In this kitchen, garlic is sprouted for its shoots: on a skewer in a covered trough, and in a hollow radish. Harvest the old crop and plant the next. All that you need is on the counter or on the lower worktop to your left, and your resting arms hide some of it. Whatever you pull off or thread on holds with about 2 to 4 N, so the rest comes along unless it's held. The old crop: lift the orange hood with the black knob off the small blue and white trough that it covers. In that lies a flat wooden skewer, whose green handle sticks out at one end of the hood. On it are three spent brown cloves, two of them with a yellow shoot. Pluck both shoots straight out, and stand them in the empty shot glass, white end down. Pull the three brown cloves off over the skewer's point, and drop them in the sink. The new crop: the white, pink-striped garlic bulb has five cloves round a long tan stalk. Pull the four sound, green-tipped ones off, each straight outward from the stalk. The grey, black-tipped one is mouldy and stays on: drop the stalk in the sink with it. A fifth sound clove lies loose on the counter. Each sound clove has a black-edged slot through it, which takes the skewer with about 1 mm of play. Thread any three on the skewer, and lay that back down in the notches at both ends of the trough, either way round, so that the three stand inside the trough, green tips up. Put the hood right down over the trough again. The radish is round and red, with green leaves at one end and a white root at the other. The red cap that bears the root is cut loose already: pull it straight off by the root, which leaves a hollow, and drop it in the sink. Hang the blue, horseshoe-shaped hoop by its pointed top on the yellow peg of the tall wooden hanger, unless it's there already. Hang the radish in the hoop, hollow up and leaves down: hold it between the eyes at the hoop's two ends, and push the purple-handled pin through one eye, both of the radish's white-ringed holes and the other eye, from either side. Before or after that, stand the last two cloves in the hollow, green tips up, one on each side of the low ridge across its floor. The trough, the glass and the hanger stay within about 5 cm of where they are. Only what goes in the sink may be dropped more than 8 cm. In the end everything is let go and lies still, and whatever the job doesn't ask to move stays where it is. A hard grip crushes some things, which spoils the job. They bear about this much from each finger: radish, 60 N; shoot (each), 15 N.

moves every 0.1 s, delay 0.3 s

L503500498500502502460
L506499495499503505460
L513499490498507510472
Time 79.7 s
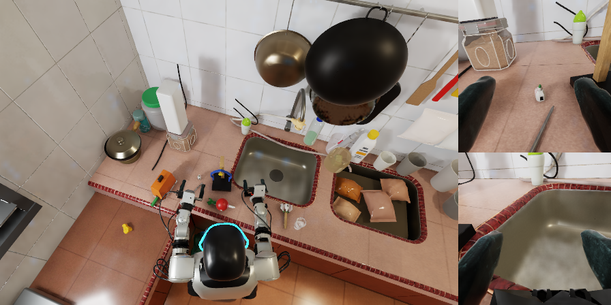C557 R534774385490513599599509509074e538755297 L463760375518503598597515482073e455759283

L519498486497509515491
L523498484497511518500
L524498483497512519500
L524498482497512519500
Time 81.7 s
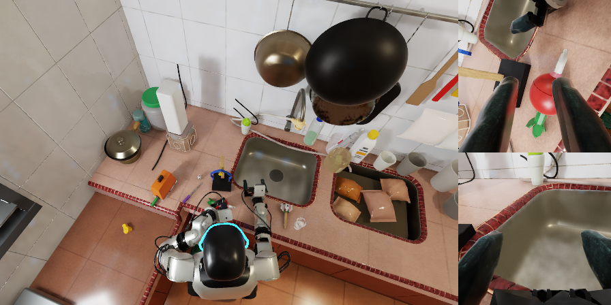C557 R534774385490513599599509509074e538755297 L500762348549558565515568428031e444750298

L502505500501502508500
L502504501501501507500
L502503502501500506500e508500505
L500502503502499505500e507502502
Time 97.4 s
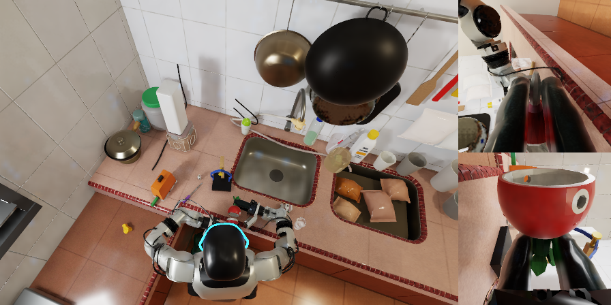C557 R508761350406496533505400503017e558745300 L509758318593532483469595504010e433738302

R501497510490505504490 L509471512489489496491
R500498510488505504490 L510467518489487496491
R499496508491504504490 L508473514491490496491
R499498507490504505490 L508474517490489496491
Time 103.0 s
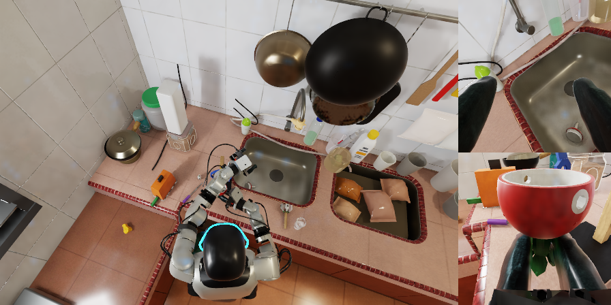C557 R491763364418516555556505583017e542755295 L528732392567530568555541428071e471723323

hold
hold
hold
hold
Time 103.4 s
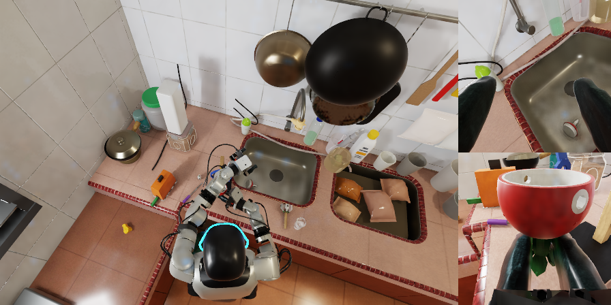C557 R491763364418516555556505583017e542755295 L528732392566530568555541428072e471723323

hold
hold
hold
hold
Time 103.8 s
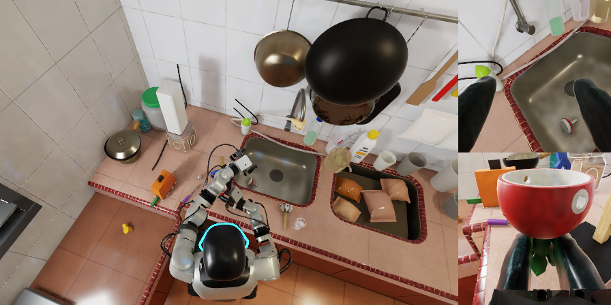C557 R491763364418516555556505583017e542755295 L528732392566530568556541428072e471723323

hold
hold
hold
hold
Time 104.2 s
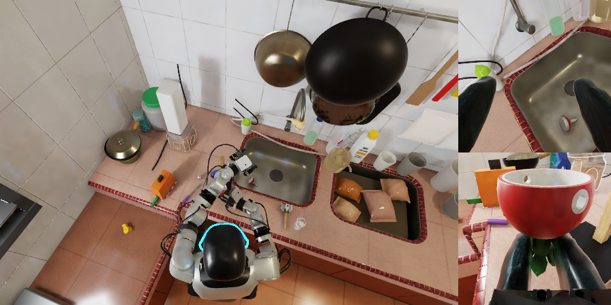C557 R491763364418516555556505583017e542755295 L528732392566530568556541428072e471723323

hold
hold
hold
hold
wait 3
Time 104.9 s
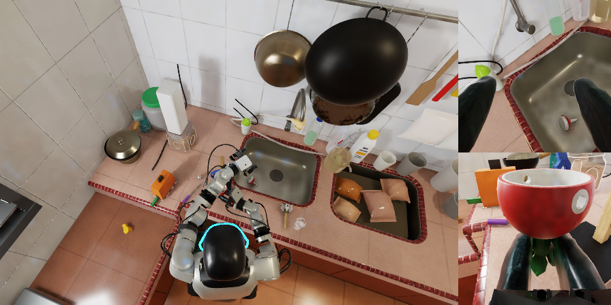C557 R491763364418516555556505583017e542755295 L528732392566530568556541428072e471723323

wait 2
R499499499 L493496498498500501460
R499499497 L487492496496500503460
R499498494501501499490 L478485491493500504469
R499498492 L473481488491499504488
R498497494502501499490 L476479488492499503500
R498497494 L476480486491500504500
